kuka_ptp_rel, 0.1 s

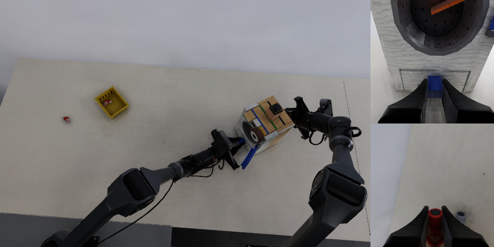R joints -23 128 -89 57 45 -6, 508 -400 80, 61 37 -70, -59 -38 -71, 17. L joints -48 151 -95 13 -38 -8, 399 -226 30, 50 -83 -25, -85 -52 1, 18. Camera 71 -36 966, 39 2 -92, 6 -100 0

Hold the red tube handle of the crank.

R: GRIP(0.0)
L: PTP_REL {A1 -0.01, A2 0.05, A3 -0.12, A4 0.01, A5 0.09, A6 -0.03}
L: GRIP(0.0)
